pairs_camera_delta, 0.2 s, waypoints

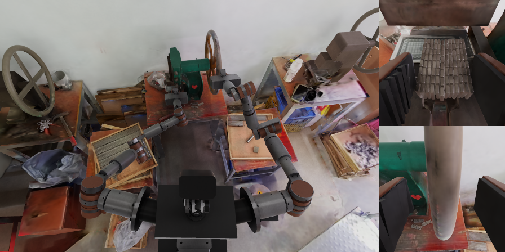R 172 -283 1148, -10 -52 85, 99 -10 5, 47. L -97 -235 1418, -12 -54 83, 99 -12 7, 41. Camera 1508, 0 -47 -88

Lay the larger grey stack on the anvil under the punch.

R: position x=+0 y=-4 z=+1 rotation rx=+0.0 ry=+0.0 rz=+0.0 grip=-1 | L: position x=-2 y=-8 z=+7 rotation rx=-0.2 ry=-0.3 rz=-0.3 grip=-41
